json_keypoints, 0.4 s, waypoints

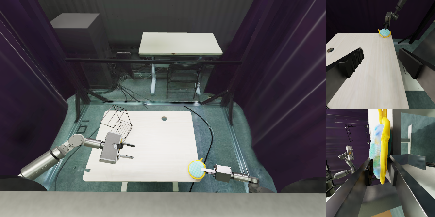R 349 -272 30, 24 94 -24, -6 -23 -97, 22. L 402 188 214, 0 -87 -50, -100 0 0, 66. Base. Camera 62 2 1036, 64 0 -77, 1 -100 0
{"right": {"points": [320.0, -384.4, 58.9, 349.9, -266.6, 50.4, 347.3, -276.4, 9.4]}, "left": {"points": [402.1, 292.3, 273.4, 359.2, 188.3, 213.7, 444.8, 188.2, 213.7]}, "base": [0.0, 0.0, 0.000]}

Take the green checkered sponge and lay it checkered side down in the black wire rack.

{"right": {"points": [320.9, -381.5, 62.9, 350.6, -264.7, 50.4, 348.7, -272.6, 17.6]}, "left": {"points": [401.9, 292.5, 273.4, 358.7, 188.5, 213.7, 445.0, 188.4, 213.8]}}
